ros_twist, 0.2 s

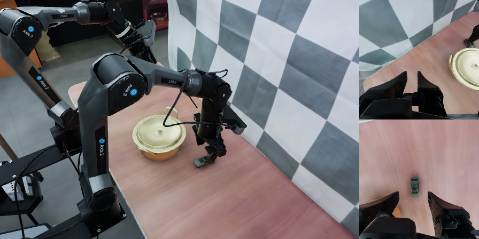R 324 -155 63, -2 0 -100, -18 -98 0, 67. L 330 185 185, 50 -21 -84, -53 -84 -11, 26. Camera -15 -541 645, 40 63 -67, 85 -53 0

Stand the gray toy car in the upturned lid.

right_twist: {linear: {x: 0.000, y: 0.000, z: -0.029}, angular: {x: 0.03, y: -0.02, z: -0.01}}
right_gripper: {position: 0.046}
left_twist: {linear: {x: 0.002, y: 0.001, z: 0.005}, angular: {x: -0.01, y: -0.01, z: 0.01}}
left_gripper: {position: 0.027}
